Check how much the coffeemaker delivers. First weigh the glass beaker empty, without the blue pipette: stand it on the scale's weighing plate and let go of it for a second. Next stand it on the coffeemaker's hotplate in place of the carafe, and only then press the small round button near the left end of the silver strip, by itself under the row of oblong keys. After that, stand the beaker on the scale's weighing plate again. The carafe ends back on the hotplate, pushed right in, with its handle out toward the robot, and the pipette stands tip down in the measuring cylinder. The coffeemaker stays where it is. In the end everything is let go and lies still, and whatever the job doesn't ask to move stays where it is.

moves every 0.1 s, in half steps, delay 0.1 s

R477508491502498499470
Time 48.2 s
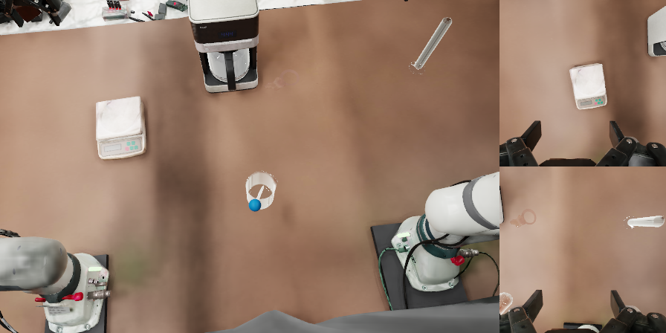C568 R609673430498600492599503512087e626614318 L372669412502600496600498499088e366615296

R455516482503496498470
R416528467508492497472
R399534456509490496481
R386540451511490495491
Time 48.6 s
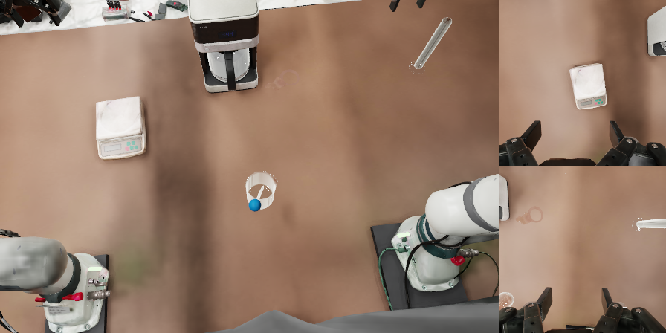C568 R597677426499600494598502517063e625614314 L372669412502600496600498499088e366615296

R386542451511490495500
R388542447511490495500
R392542442511490495500
R393542436513488494500
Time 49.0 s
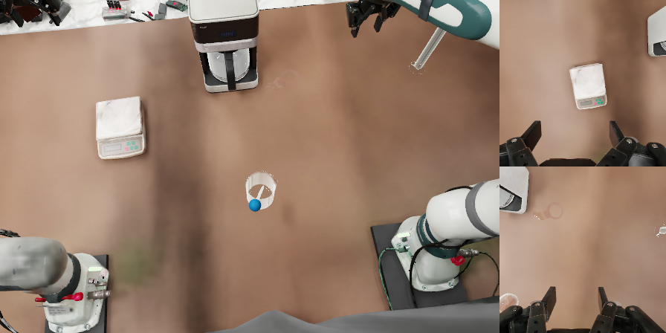C568 R572686415503600502597497525058e622613305 L372669412502600496600498499088e366615296

R395542432513488494500
R399542427513488494500
R403540425513488494500
R408540419513488494500
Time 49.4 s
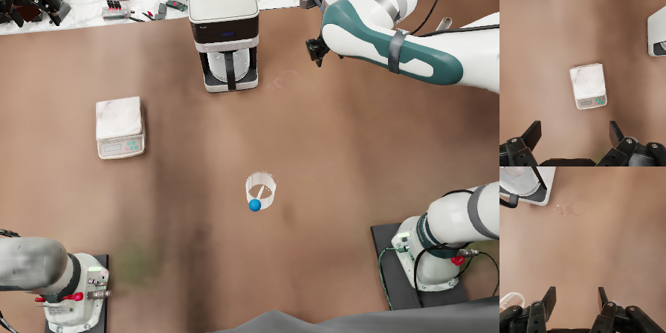C568 R549694400506599510593490534058e620612299 L372669412502600496600498499088e366615296

R409538414513488494500
R416538409514488496500
R419538407514486496500
R428538401513486494500
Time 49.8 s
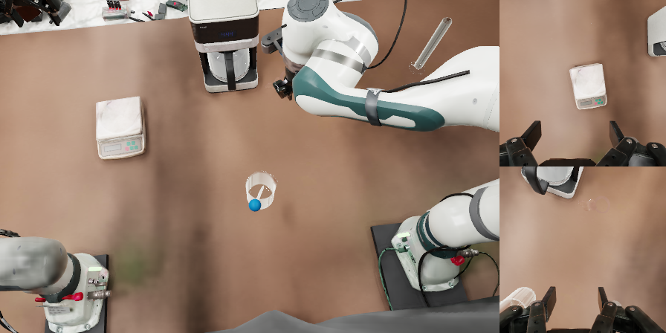C568 R530702380509598520589484543058e618613295 L372669412502600496600498499088e366615296

R430536398514486493500
R434536393514486493500
R437538390514486496500
R445536388514486496500
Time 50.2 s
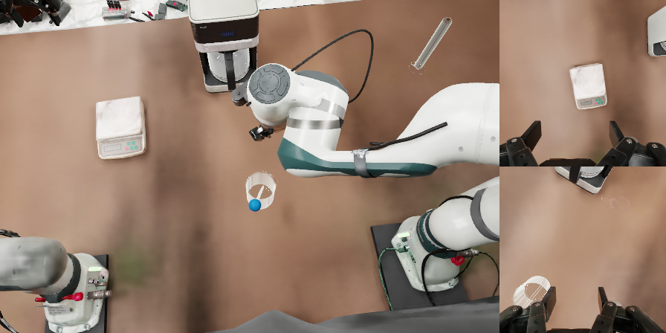C568 R515710357510595530583475551058e615613293 L372669412502600496600498499088e366615296

R448534385514486496500
R457532380513488494500
R461530379513488494500
R467526388513488494500
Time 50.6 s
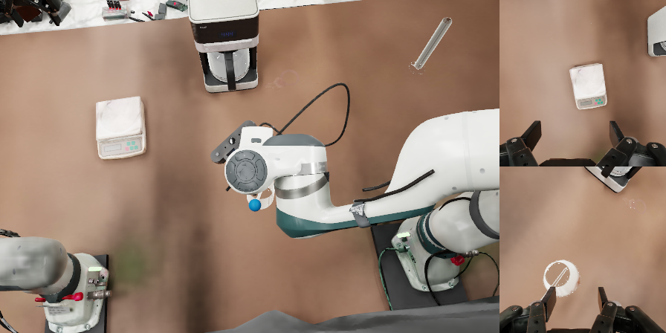C568 R505717332510591540576467557058e611614294 L372669412502600496600498499088e366615296

R472524392511488495500
R480516422507492496500
R486510447505496497500
R495504482
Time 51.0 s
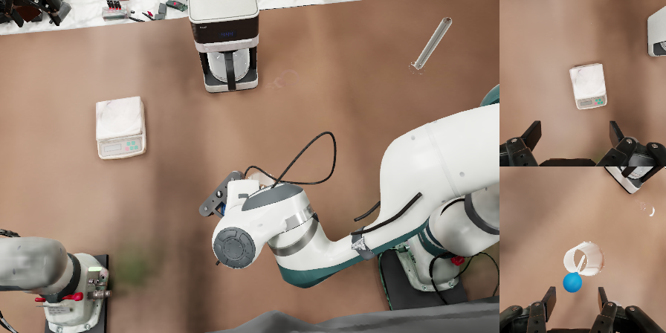C568 R500721312510588546570461560058e604616302 L372669412502600496600498499088e366615296

R498502494
R501498504
hold
hold
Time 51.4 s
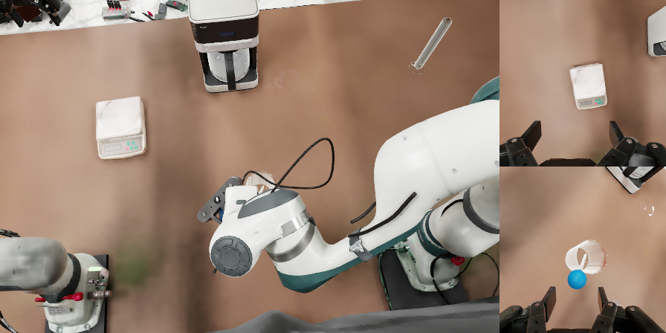C568 R500722310510588547570460560058e602617304 L372669412502600496600498499088e366615296

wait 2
R501518512
R498538523
R497554528
R497554528
R500542522
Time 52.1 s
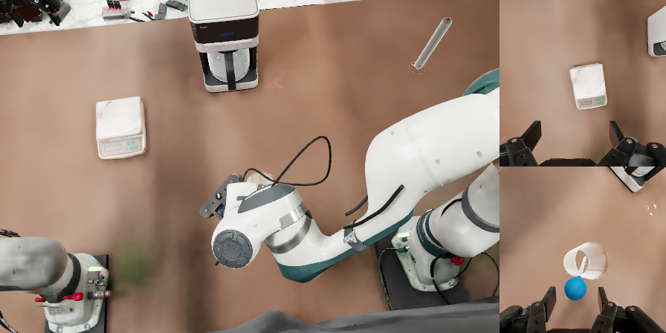C568 R500729315510588547569460560058e600618307 L372669412502600496600498499088e366615296

R501536516
R500520507501500502460
R499508503501500502460
R499500498500500500460
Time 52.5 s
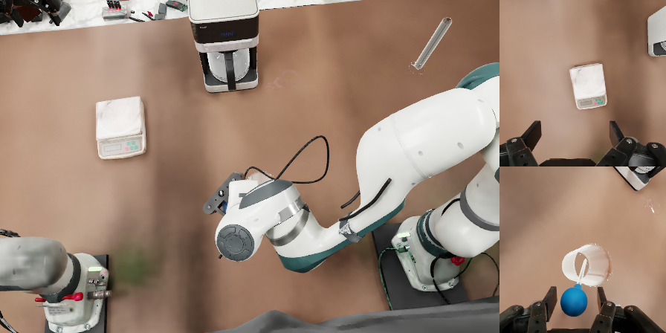C568 R501735318510588547569460560051e598619310 L372669412502600496600498499088e366615296

R501500497500500500460
R502502499500500500462
R502502499500500500469
R500502500500500500470
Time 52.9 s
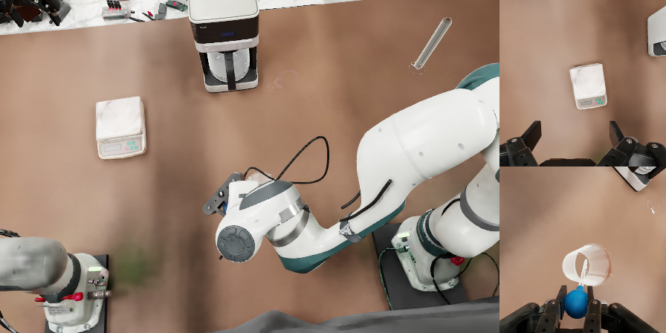C568 R500735318510588547569460560029e598619310 L372669412502600496600498499088e366615296

R500500500500500500471
R499476496500500500471
R500450493
R498408487
R500386481
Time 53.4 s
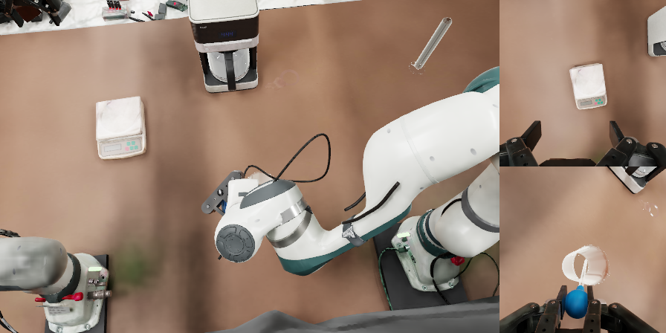C568 R500728317509587548570460560029e601617306 L372669412502600496600498499088e366615296

R498376479
R498378479
R499386491 L511512481501496509493
R499390503496500498490 L523524463499492517493
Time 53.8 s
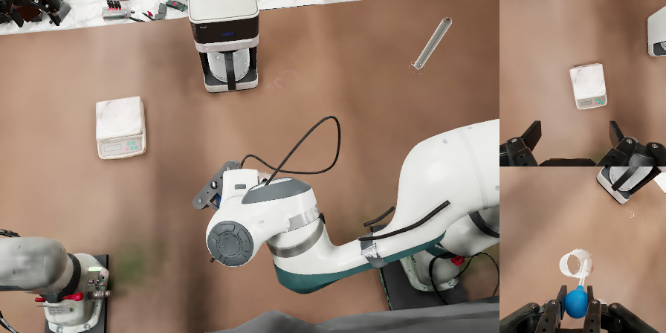C568 R499704313509587548570460560029e609614294 L372670411501600496600499500087e366615295

R503410537492498498490 L547544430501488531495
R503426563488496501490 L556554415504484538500
R507448598487494502490 L564564405508484541500
R508458614484492501490 L565566407508484538500
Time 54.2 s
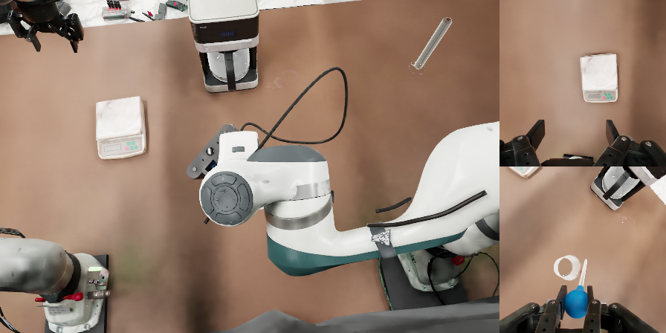C568 R500686323509590543569463563029e614614290 L382679397480598495597521509080e369613284

R518464625483492499490 L565568409509488535500
R522464624482492502490 L569566412509490532500
R536464616484492501490 L571566412512492528500
R544464614484492501490 L573564414513494527500
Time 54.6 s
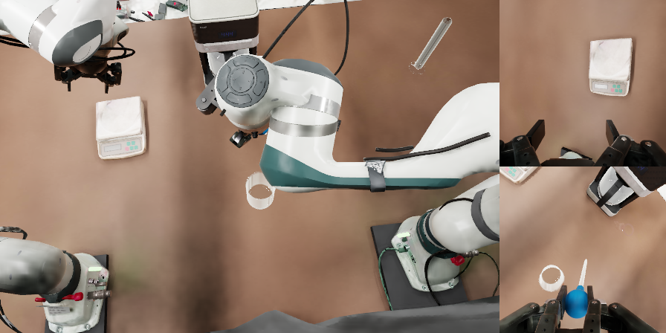C568 R504678349506594533566471570029e615613292 L397693377457590498588543519080e373612274

R557468611484492501490 L575566417515498523500
R563470610484492501490 L580566421517502518500
R574474602487494502490 L581568427519506511500
R580476596488494501490 L584570430521508510500
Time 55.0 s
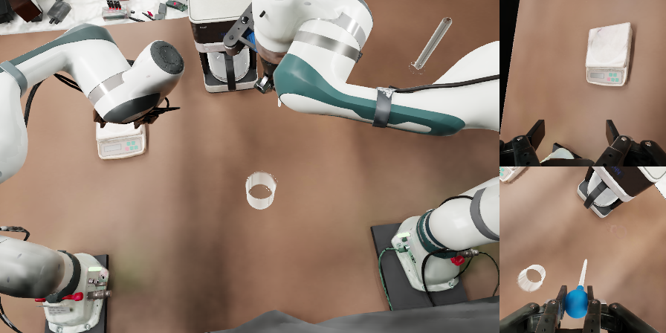C568 R517672374504597523562480575029e617613296 L414707360444582508581553525080e376613271

R591480586488494501490 L589572432523512506500
R597482582488494501490 L594572436524516501500
R604484575489494502490 L594570443526524492500
R608486570491494501490 L593570446528528491500
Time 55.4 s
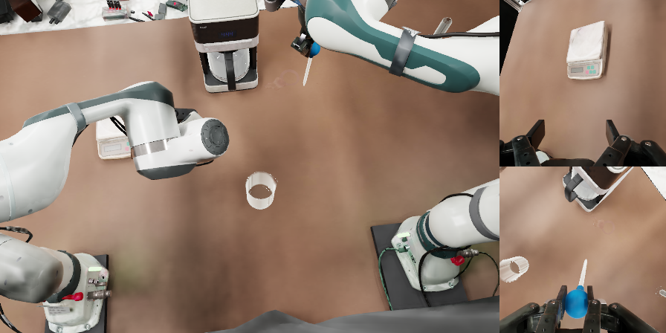C568 R537668393503599515560486579029e619612298 L433722345444578527583551525080e380613273

R613490562491496501490 L597570451531534485500
R615492558493496500490 L598572457531538482500
R617494557493496500490 L593566467530540476500
R617494557494496502490 L587560472528540477500
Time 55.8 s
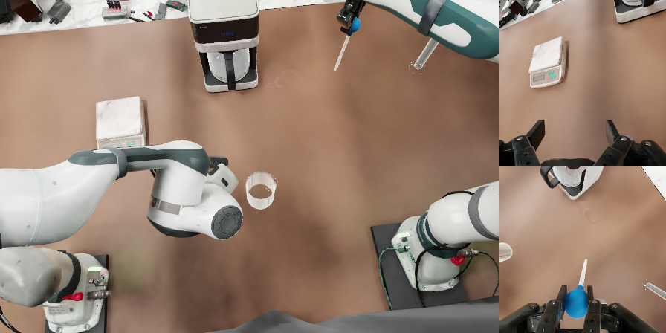C568 R562667407503599510558490581029e622612300 L454736335464574556593536511080e384614275

R615492558492496503490 L581552480527542475500
R615490561491496501490 L577552483526542473500
R613492562491496501490 L576550484525542472500
R613492562493494500490 L577546485525542472500
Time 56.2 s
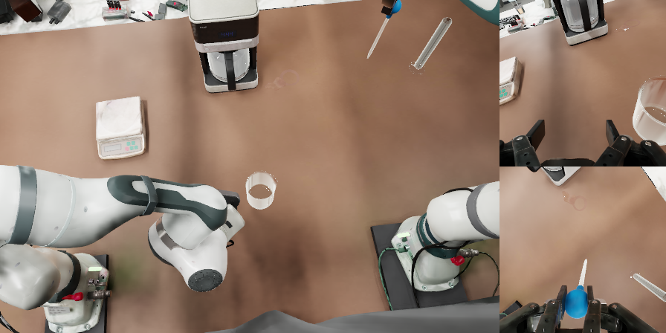C568 R587665419502600505557495582029e625612304 L471746329498565576597519486080e390617284

R617490562493494500490 L577546485525542472500
R616490563493496500490 L577546483525544472500
R617492564493496500490 L573544483524542475500
R616492563493496500490 L568542484522538476500
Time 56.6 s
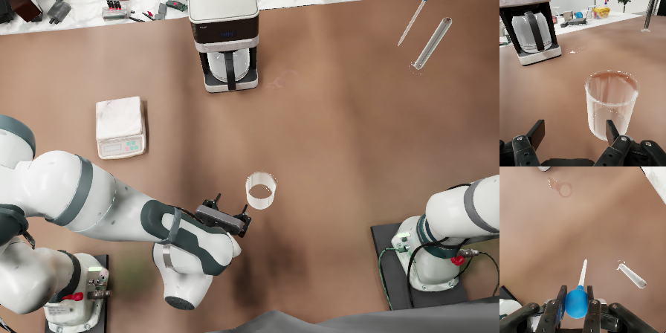C568 R612664432501600500554499584029e627614316 L487756325534548581591505458080e401624296

R616488563492496498490 L551530490514526481500
R616488563493496500490 L536520493508518487500
R610490562493496500490 L517504501506508494500e507520529
R604490556493496500490 L506500498e500514529
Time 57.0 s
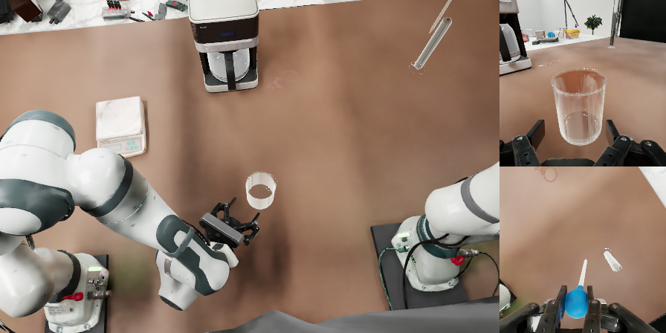C568 R637663445501600495553503585029e630620333 L496761323553535577582500443080e411633303

R572490541494496502490
R546492530
R518492512
R504494502 Le495502511
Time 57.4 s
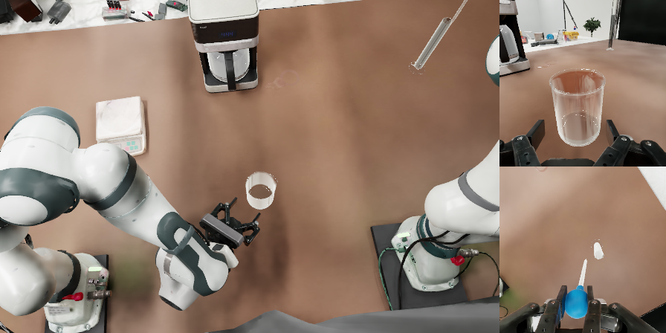C568 R652662453501600492551506586029e635630349 L496762323553534577582500443080e411634307

R497498499 Le495502511
R497500499
hold
hold
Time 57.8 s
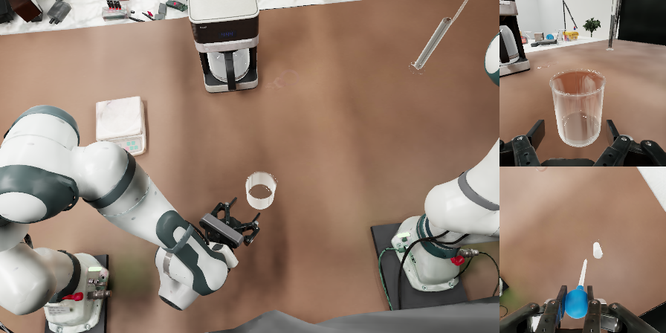C568 R652662453501600492551506586029e635631350 L496761323554534577582500443080e411635307

hold
hold
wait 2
R505502511503500501490 L511504517
R509506521507500500490 L521506532
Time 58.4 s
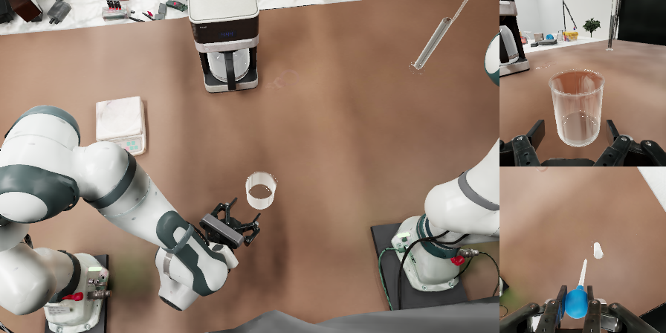C568 R652662453501600493551506586029e636631349 L497761324554534577582500443080e411635309

R514510529512500499490 L527510545
R513512527512500499490 L528510542e493522540
R508518516507500500490 L522504526e491520537
R504526509 L515504519
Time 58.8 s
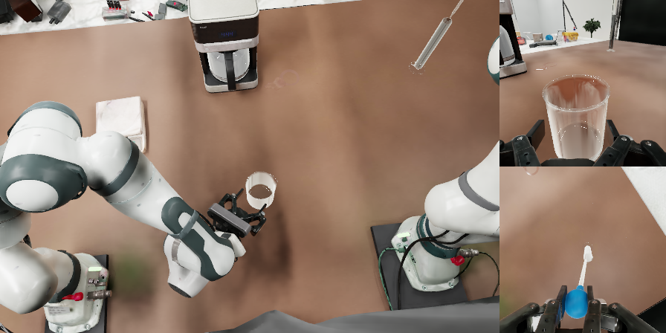C568 R654664458501600499551500586029e636630348 L502763331554534577582500443080e411638313

R503532508 L510500512
R502530506 L511498509
R502544506497500499490 L507502507e492508517
R501558509496500501490 L502502503e491510523
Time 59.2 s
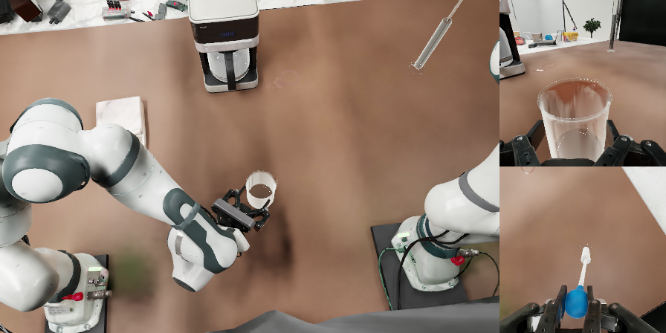C568 R655670459501600499551501586029e636629347 L504762334554534577582500443081e410640316

R503582515493500500490 L498504501498500501484
R504592517494500502490 L498504501498502501484
R503600515496500501490 L500504500498500501484
R503600515496500501490
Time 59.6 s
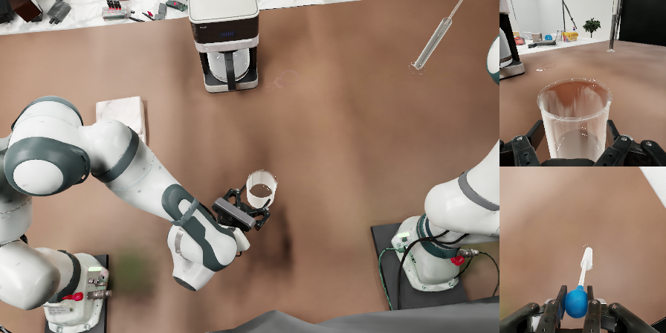C568 R655688461500600493551506586029e636631349 L504762334554534577582500443081e409641319

R502606506 Le493510519
R502610503 Le491512523
R501598502
R500578500
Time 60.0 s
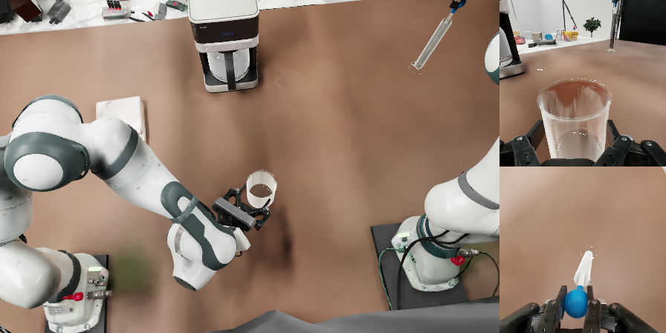C568 R655710463500600491551508586029e636632351 L504762334554535577582500443081e408642321

R501550502
R501538502
R501518502502500499527 Le493512519
R501506502502500499527 Le492514520
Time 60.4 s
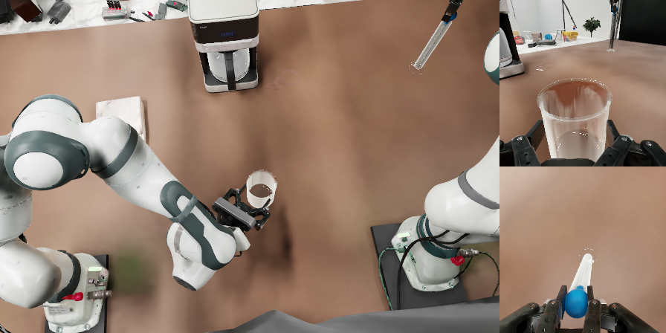C568 R655720462500600492551507586029e636632351 L504762334554535577582500443081e408643322

R501498502502500499527
R501500502500500500521
R500500500500500500512
R500502500
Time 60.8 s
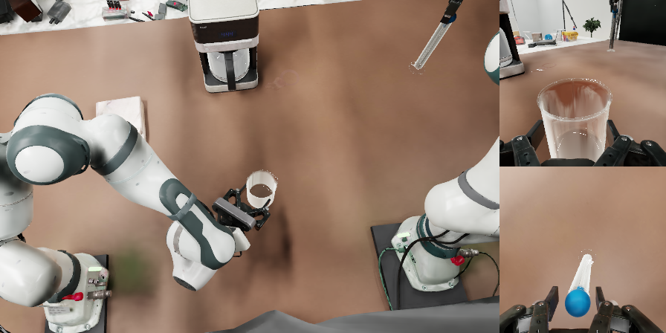C568 R655721463500600492551507586054e636632351 L504762334554534577582500443081e407644324

R500500500
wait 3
R501474504 L498478501
R501448504 L498454501
R492422503498504501500 L489422509501498502490
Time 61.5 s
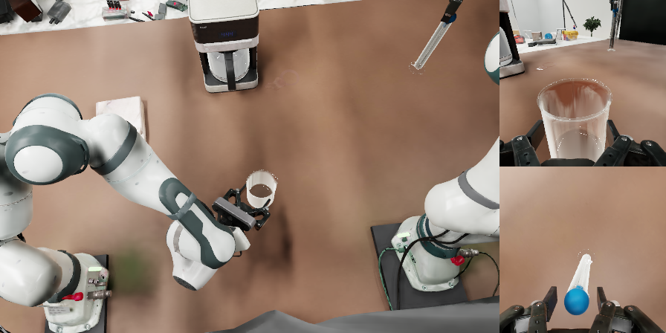C568 R655718463500600493551506586055e636632351 L504761334553535577582500443081e405642323

R483418499495508503500 L478406514503494501490
R455444496488516508500 L450428530502484499490
R431470493483524514500 L433450544502476499490
R402492490478534517500 L407478562503468501490e460474486
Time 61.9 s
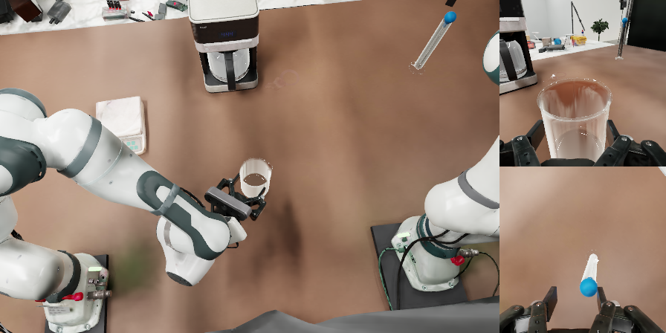C568 R649704462495599488558513580055e636634353 L498747340547535581586500450081e396631316

R389490485474542519500 L396484571503464501490e461478492
R380490478472544519500 L387488572503462501490
R381494480469544518500 L390486570502464499490
R380502481469544518500 L391482567504464499490
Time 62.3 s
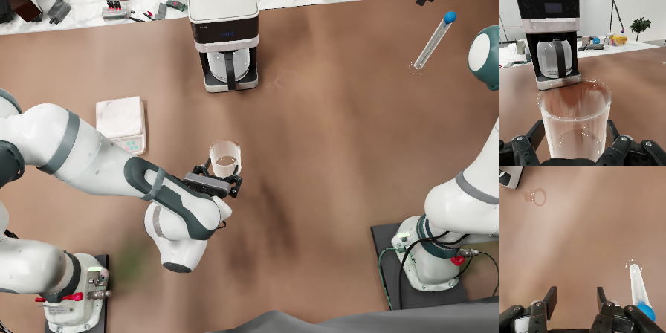C568 R626702458477594473577535554055e634640359 L476746355524536590597500474081e389627314

R380504481469544518500 L388486569503464501490
R379508477469544515500 L388488569503464501490
R380512474468542514500 L389486568503464501490e467488493
R379518477468542514500 L387488565503464501490e468490495
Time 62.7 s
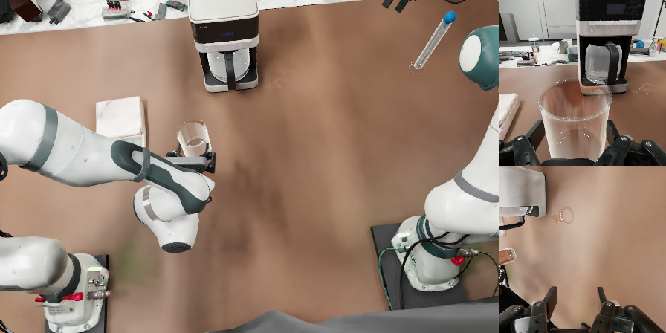C568 R601704454456582463584552517055e632643362 L452744370499536593600500501080e382623311

R381520476467544515500 L384488564503464501490
R381526473466542513500 L386488563503464501490
R381530473464542511500 L388488562503464501490
R380534474463540510500 L388490562501464502490
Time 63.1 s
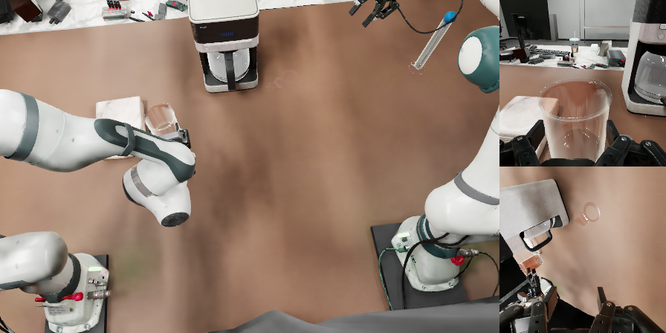C568 R576709448437567461578558476055e629640359 L428743384473535590596500528080e376622311

R383538474462540511500 L384490564501464502490
R384542473462540511500 L385490562501466502490
R384546473461540509500 L388490559501466502490
R386550472459538508500 L397492554501468502490
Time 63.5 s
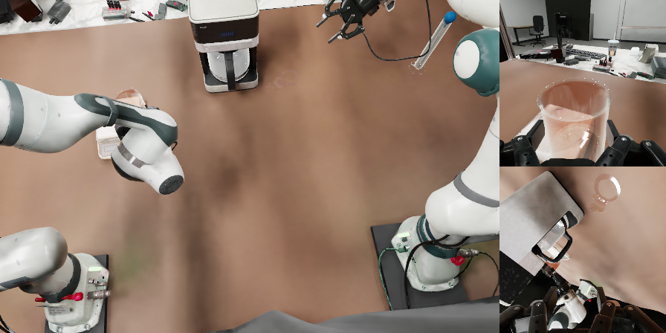C568 R548719442420549465559548435055e624638358 L400742398448535578583500555080e370623314

R387552474459538508500 L404492551501470502490
R388558476459538508500 L434502534501480502490
R389562473458536509500 L457512521501488502490
R388562476458534509500 L486526507
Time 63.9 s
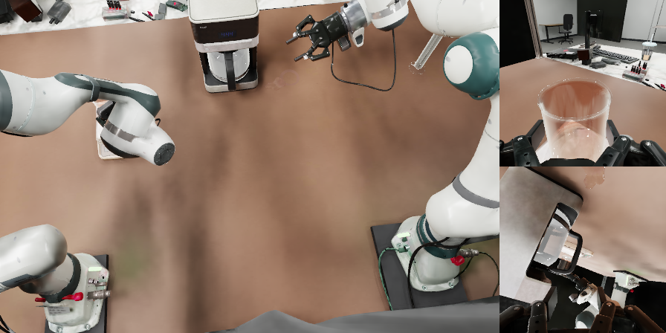C568 R527729436411537473539528412055e619639358 L385744406437536569574500568080e366625318

R389562477458536509500 L496532505
R391556481466530506480 L502526503
R390552479474522505480 L499512503
R416530493487512502483 L499502503
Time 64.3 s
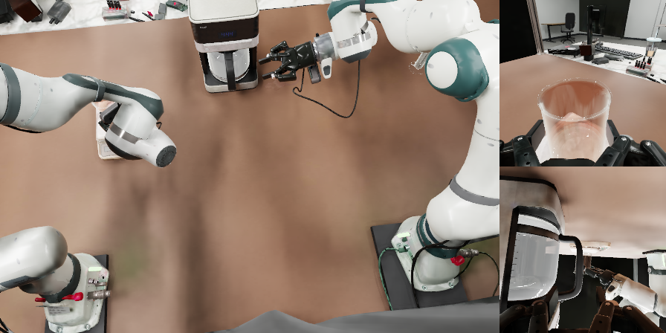C568 R504741430405526484517503402048e612645361 L384751407436536568573500569080e364630325

R442520500496506501492 L501504502
R478502507
R495502503
R502502503 L499502503500500500514
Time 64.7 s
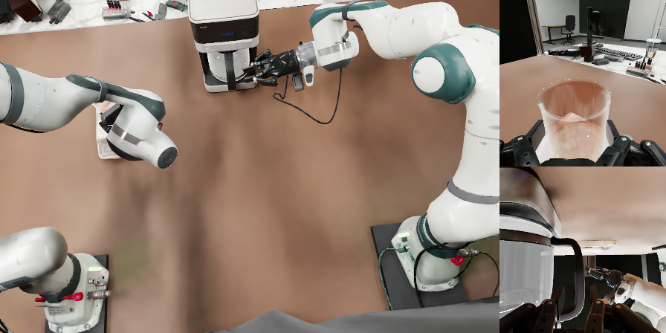C568 R493745429404525487514499401036e607649363 L384751407436535568573501569080e365631326

L498502501500500500507
L500502500500500500507e489508509
Le490506507
L502496499
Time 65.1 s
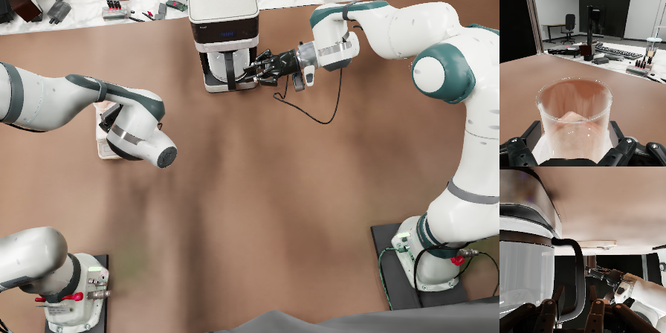C568 R494745429404525487513498401036e607649363 L384752407436535568573500569087e364632327

L501496497
L499496498
L497498499
hold
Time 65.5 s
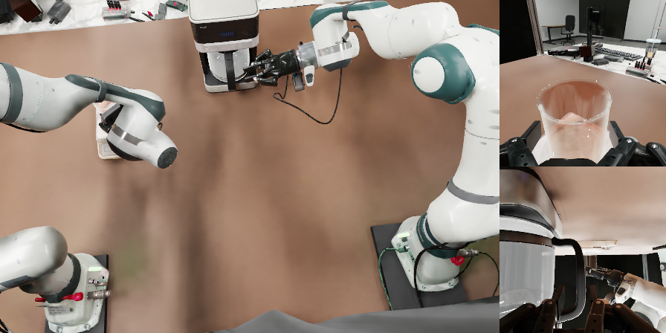C568 R494745429404525487513499401036e607649363 L384752407436535568573500568087e364632327

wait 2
R485506495 L514500486500500500493
R469510489 L527500472500500500493
R453514488 L533498464501500502495
R452514493 L528498467
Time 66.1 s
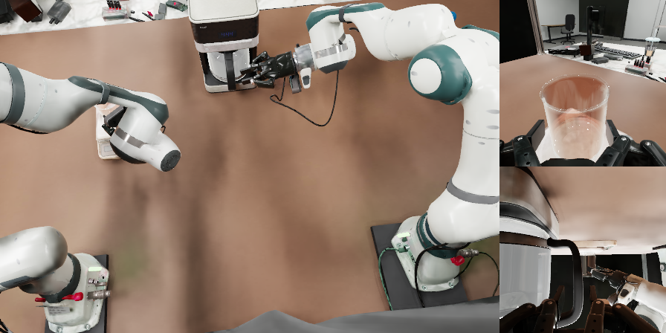C568 R490746427404525487513499401036e605650363 L387752403436535568573501568080e364632327

R457510497 L513502484
R460510498 L502502496
R464510500
R467508500 Le488508508
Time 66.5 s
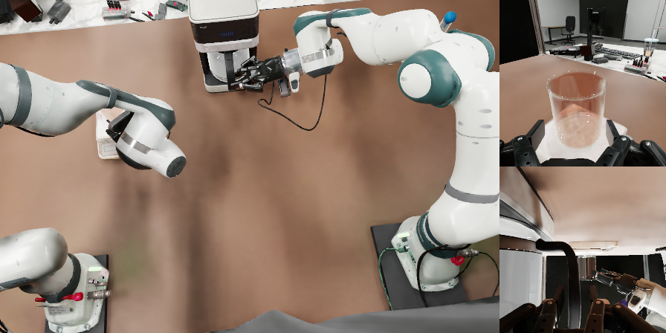C568 R480749426404525487513499401036e601654364 L390752400435534568573501569080e366633328

R482504502500500500464 Le487508509
R495500503500500500464
R502498503500502500466
R501498502500500500475 L504498502
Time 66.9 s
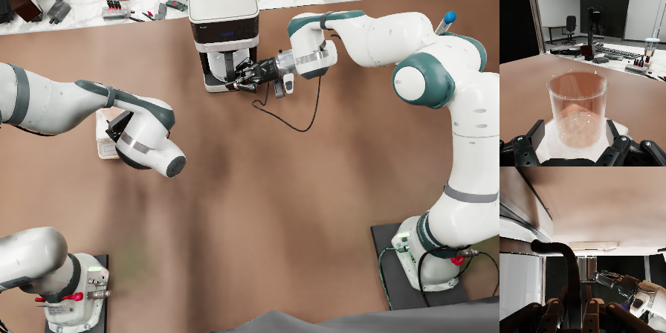C568 R478749426404525487513499401021e599656364 L390752400435534568573501569080e365634329

R499500498500500500482
R499500498500500500482
R499500498500500500482
hold
